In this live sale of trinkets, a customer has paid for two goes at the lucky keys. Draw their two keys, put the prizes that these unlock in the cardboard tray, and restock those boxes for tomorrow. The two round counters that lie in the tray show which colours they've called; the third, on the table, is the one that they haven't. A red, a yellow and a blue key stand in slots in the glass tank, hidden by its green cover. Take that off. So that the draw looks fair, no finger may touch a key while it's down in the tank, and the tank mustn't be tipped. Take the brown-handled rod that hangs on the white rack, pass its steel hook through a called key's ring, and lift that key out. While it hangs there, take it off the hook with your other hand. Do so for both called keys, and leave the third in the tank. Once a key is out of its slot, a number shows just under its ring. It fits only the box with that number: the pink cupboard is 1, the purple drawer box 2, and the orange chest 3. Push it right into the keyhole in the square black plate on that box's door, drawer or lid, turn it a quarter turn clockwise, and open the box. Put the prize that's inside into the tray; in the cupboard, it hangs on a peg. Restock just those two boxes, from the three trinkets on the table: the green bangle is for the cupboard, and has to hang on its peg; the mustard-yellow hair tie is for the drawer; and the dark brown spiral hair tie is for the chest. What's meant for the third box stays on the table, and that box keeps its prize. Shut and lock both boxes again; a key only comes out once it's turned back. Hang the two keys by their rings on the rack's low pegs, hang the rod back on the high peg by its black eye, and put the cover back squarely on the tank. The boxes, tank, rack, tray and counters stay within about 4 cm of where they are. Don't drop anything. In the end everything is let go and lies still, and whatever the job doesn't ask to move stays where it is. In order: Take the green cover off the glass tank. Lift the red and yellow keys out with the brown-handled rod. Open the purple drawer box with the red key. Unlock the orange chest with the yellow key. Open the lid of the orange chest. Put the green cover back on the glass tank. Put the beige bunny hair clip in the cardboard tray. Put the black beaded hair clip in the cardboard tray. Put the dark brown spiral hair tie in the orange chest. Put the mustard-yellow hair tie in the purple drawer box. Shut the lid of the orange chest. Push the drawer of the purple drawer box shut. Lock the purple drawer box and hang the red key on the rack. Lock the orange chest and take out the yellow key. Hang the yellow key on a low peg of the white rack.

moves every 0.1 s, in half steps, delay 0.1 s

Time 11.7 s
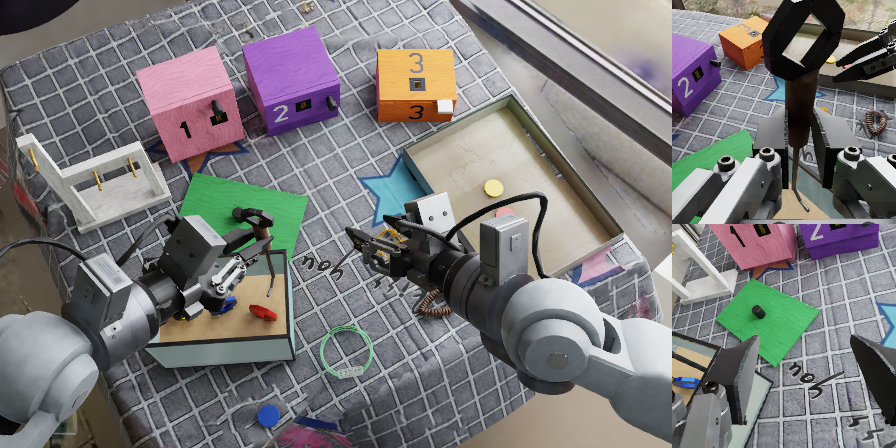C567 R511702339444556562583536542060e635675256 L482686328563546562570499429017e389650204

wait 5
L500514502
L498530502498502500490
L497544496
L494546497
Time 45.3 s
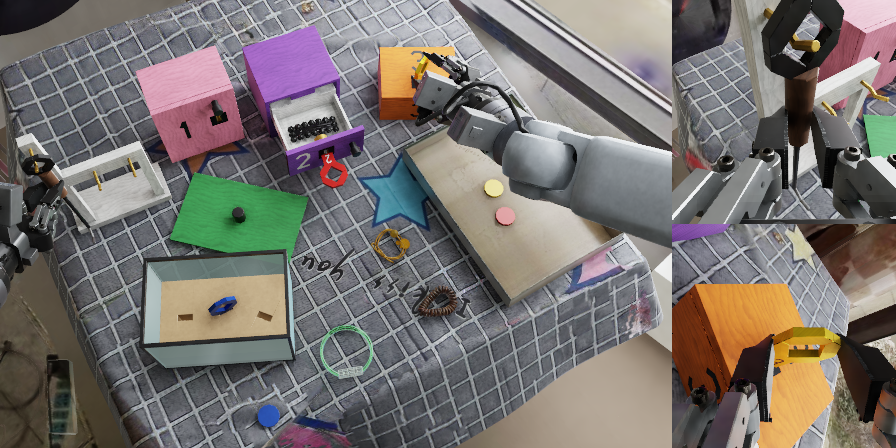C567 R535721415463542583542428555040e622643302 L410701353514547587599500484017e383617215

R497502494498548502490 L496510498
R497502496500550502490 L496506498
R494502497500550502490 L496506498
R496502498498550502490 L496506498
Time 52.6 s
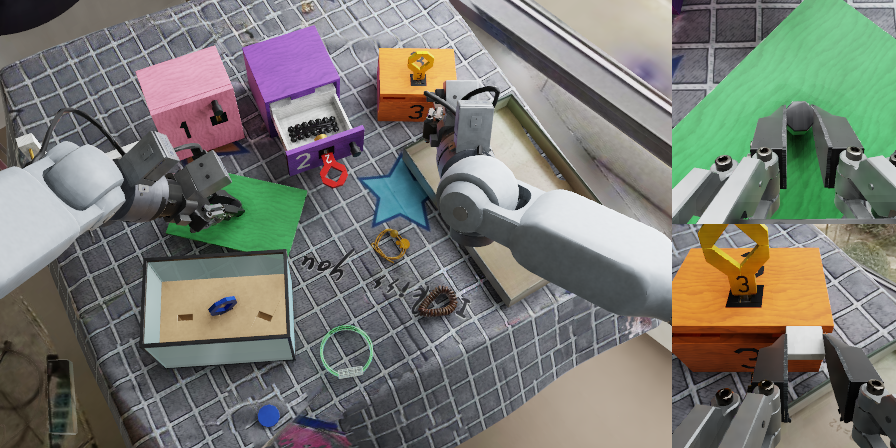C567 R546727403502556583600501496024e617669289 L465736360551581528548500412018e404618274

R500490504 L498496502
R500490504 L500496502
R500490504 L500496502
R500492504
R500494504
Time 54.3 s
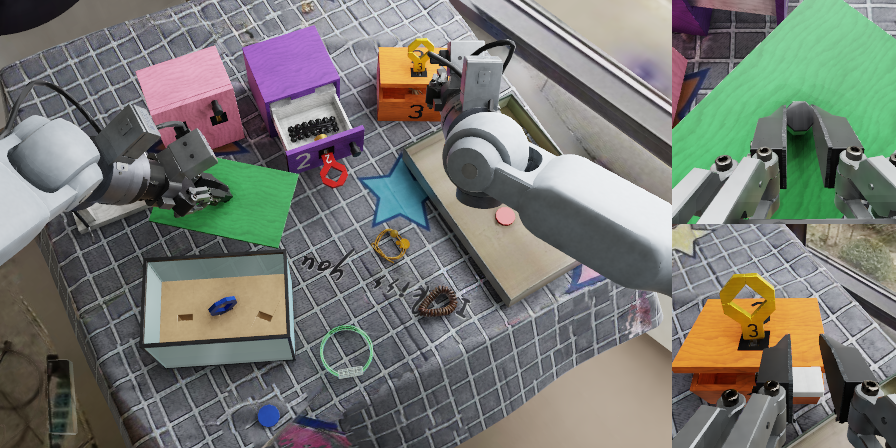C567 R545712410501559581600502497020e616665293 L464715358550582529550500413018e399607266

R505474537492502499500e479488524 L518390466502482498490
R500500500500500500500 L500500500500500500490
R500500500 L500500500500500500490
R499514496 L483498490496490503490
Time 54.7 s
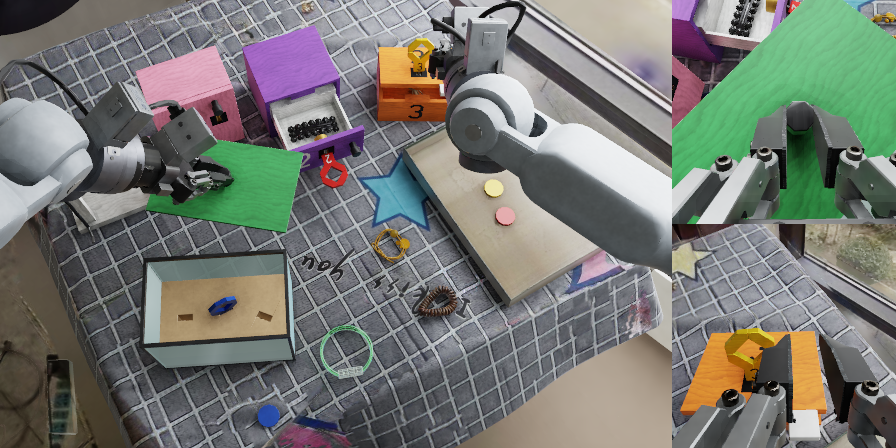C567 R545708414501559581600502497020e614663296 L463707355547582532557499418018e396601259

R504508500 L504476499
R503514494 L508498499
R501516494
R501516494
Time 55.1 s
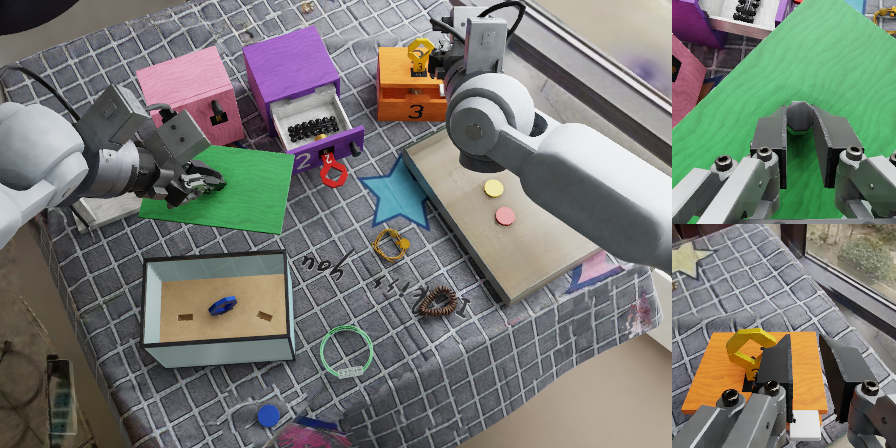C567 R545706415501558581600502497020e615663296 L463704355547582533558500418018e395601257

R507524479500500498488 L502500484500498500490
R511528463506500499488 L502498468500496500490
R517548430518500498492 L503492430500492498490
R522560406529500497500 L504490402502488498490
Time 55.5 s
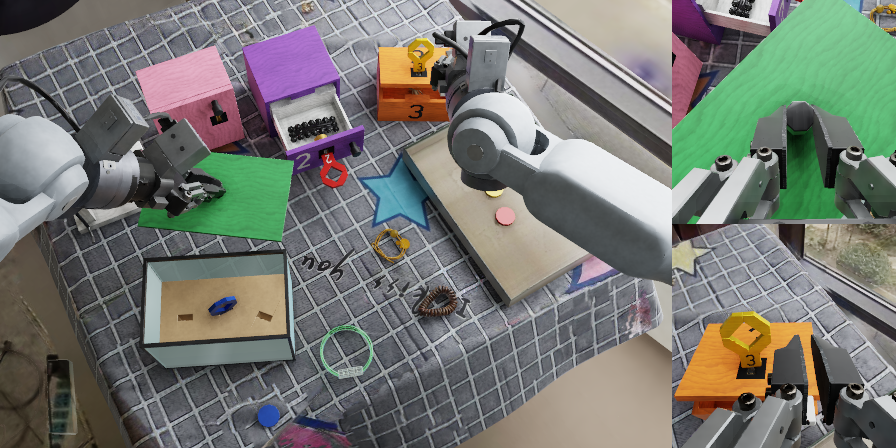C567 R548708410502551586600503495007e617667290 L463703349545582536561501421018e392602250

R502590405535498496500 L511492380500486498490
R483594427541498495500e482572433 L518490375500486498490
R480588469529500496500e457564460 L519492383500488498490
R489576505516502498500 L517498393500490498490
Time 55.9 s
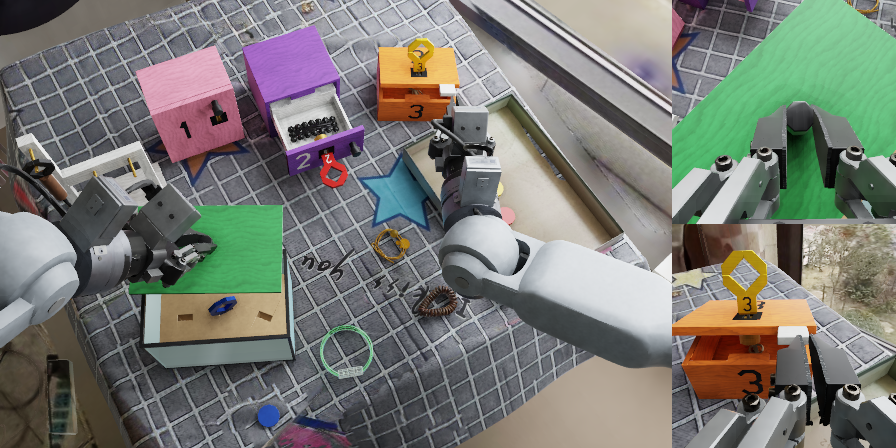C567 R545724397502526597600502497006e619675280 L463702326541581542570501429018e385605230

R504528535508502499500 L514512437
R507518537 L511526475e500492498
R506488531496500498500 L502518496e502482514
R504474519494500499500 L496506500
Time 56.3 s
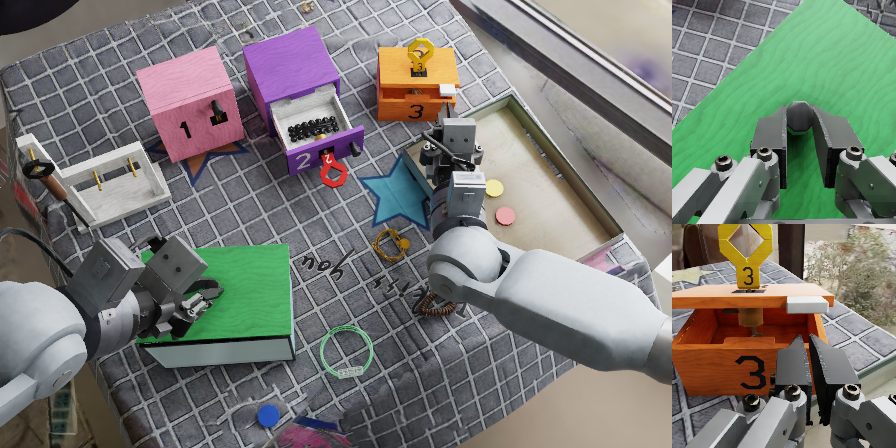C567 R545727403503522597600502497006e614679280 L465705317541581542572501430018e383608221

R502466514490500501500 L498498504
R502460518488500501500
R501452524488500501500e505488511
R502448531488502501500e501490512
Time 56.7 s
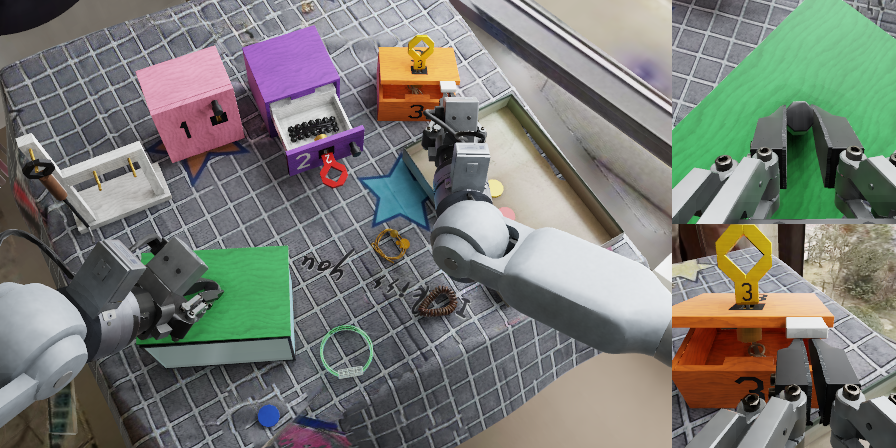C567 R546722406503531595600501497006e615676283 L464705317541581542572501430018e384607222

R502454532488502502500 Le503482508
R500456534488500502500 Le503480508
R502458536488500501500
R503460541488500501500
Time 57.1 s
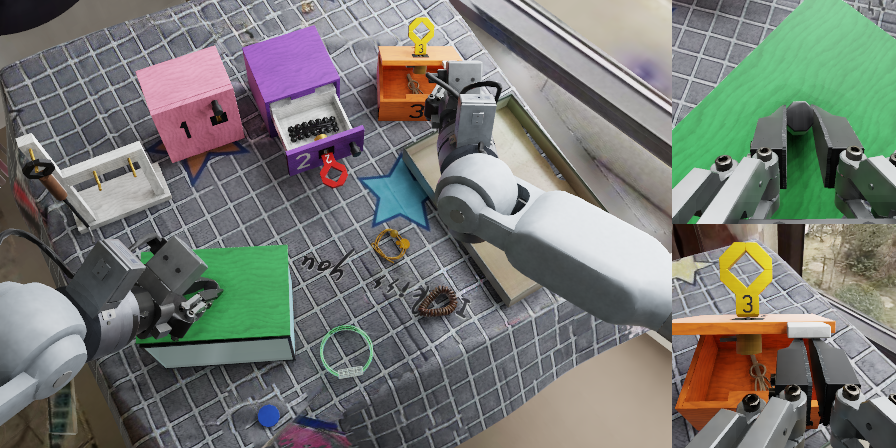C567 R546715411503542591600501497006e614673287 L464705318540581543572501430018e384605223

R503466545486502502500
R505470545486502502500
R504474547486502500500
R506478547486502500500 Le505480509
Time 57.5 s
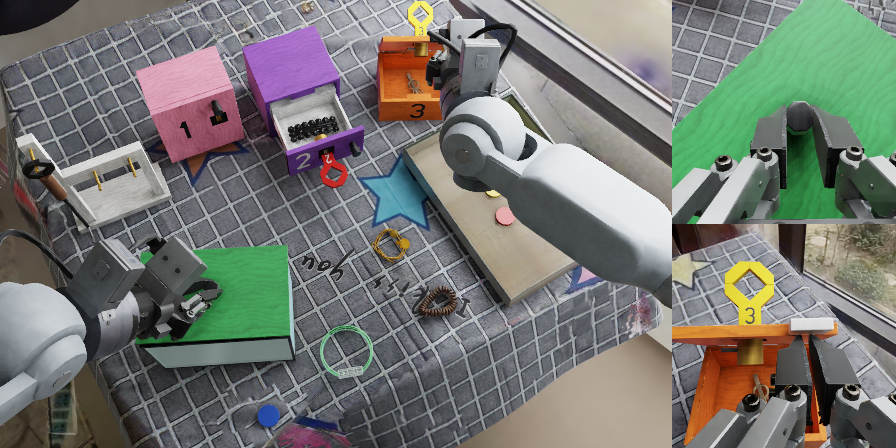C567 R545710419502552585600501497006e611668293 L464705317540581543572501430018e384605223

R506484547486502500500 Le505478511
R508488547486502500500
R509494543488502501500
R509498539488502501500
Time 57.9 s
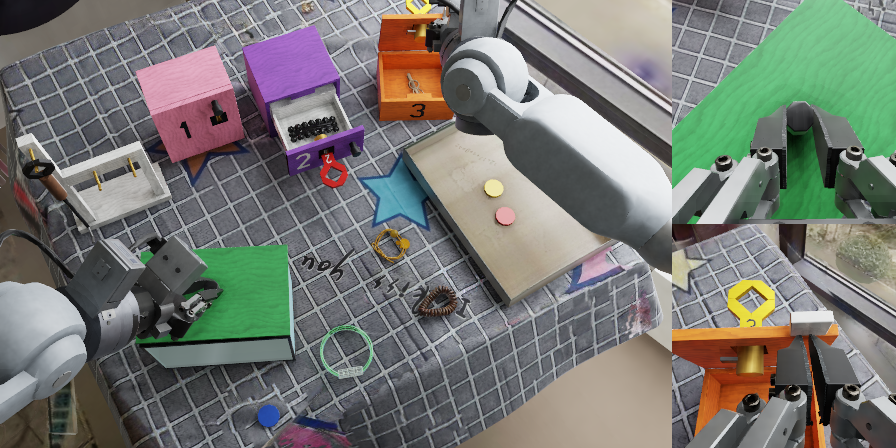C567 R545707428502561579600501497006e605663300 L464705318540581543572501430018e384603224

R508502533488502499500e482462532
R508502529490502499500e486460531
R508502517 Le503484506
R507504505 Le503486506
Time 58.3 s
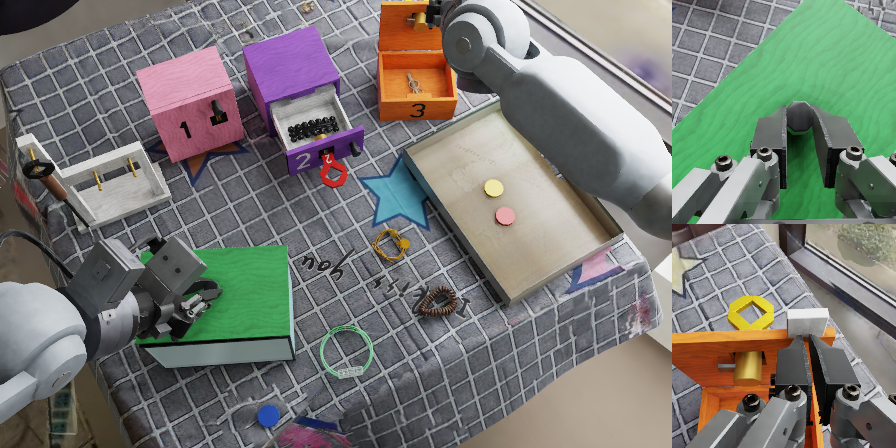C567 R546707434502566575600501496006e601657306 L464705317541581543572501430018e384602224

R496508485500500500540
R488508470500500500540
R476512449498498500533
R469512438500498500514e524508487
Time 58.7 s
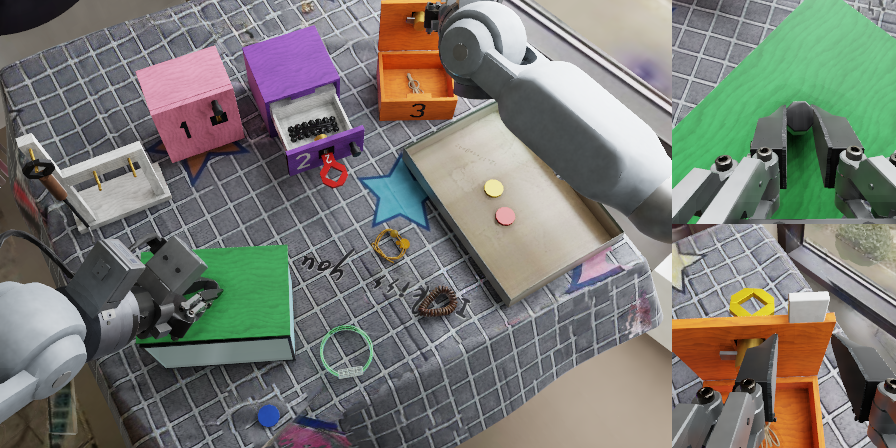C567 R545707430503566575600500496041e602658305 L464705318540581543572501430018e385601225

R472510446500500502505e521502491
R477510457 Le503486506
R489506478 Le503486506
R497506490
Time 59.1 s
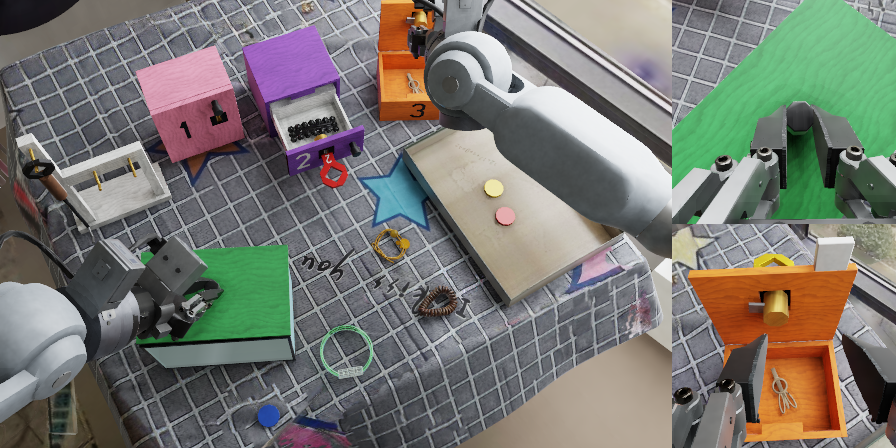C567 R539708421502566575600501496050e605659303 L464705318540581543572501430018e385600225

R502506496
R502506496
R502506496
R502506496
R502504498
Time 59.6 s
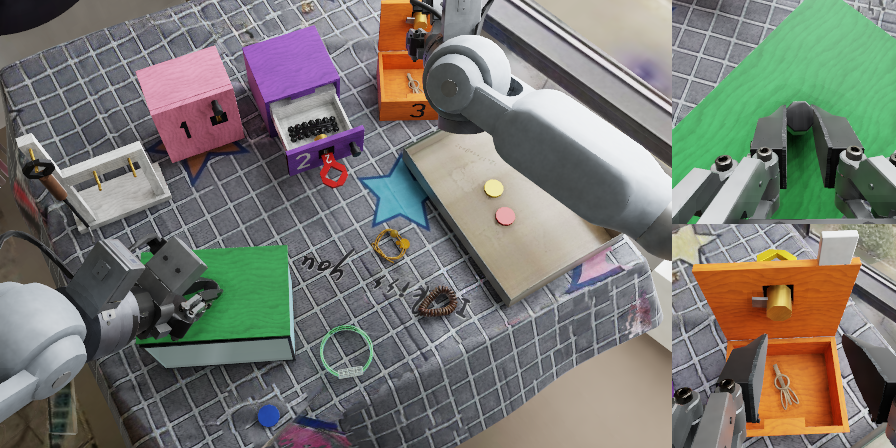C567 R540709421502566575600501496050e605660303 L464705317540581543572501430018e385600225

hold
hold
hold
R497522496492494499485 L498508502
R493542491484490498485 L496514501
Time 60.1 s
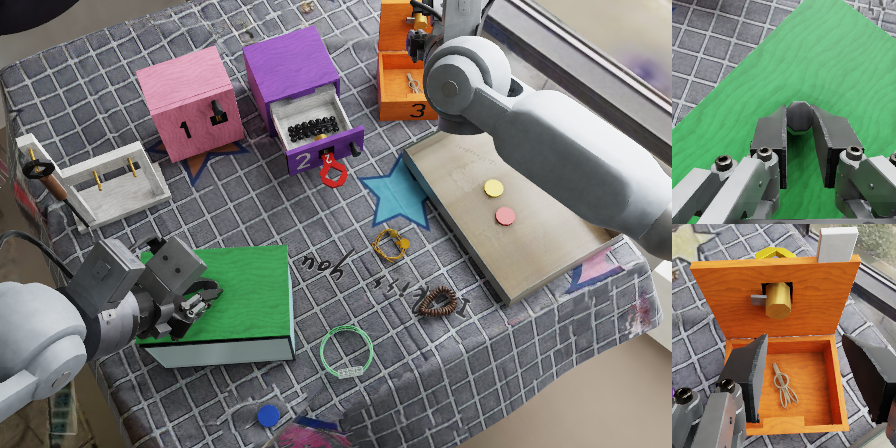C567 R539711420501568573600501498046e605659303 L464705318541581543572501430018e385599226

R490578487470482496489 L496518498
R480602481458476497500e472466531 L498518498
R492586487464482498500e472462533 L498518498
R506554499478490495500 L498516500
